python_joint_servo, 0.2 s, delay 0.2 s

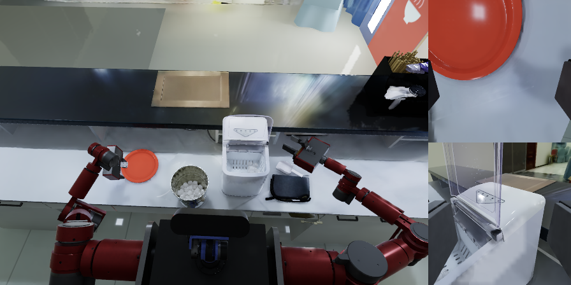R joints 164 -25 -4 101 23 17 -122, 511 -319 382, 61 78 -12, 78 -62 -8, 58. L joints -113 -62 114 -102 -35 101 57, 464 493 151, 16 -5 -98, -98 -7 -16, 77. Camera -92 -16 1285, 55 3 -84, 4 -100 -1
right.servo_j([2.857, -0.439, -0.069, 1.761, 0.403, 0.291, -2.133])
right.gripper.move(0.058)
left.servo_j([-1.981, -1.078, 1.997, -1.781, -0.606, 1.757, 1.000])
left.gripper.move(0.077)

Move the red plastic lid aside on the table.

right.servo_j([2.890, -0.610, -0.015, 1.437, 0.149, 0.541, -1.828])
left.servo_j([-2.045, -1.005, 2.040, -1.584, -0.735, 1.574, 1.557])
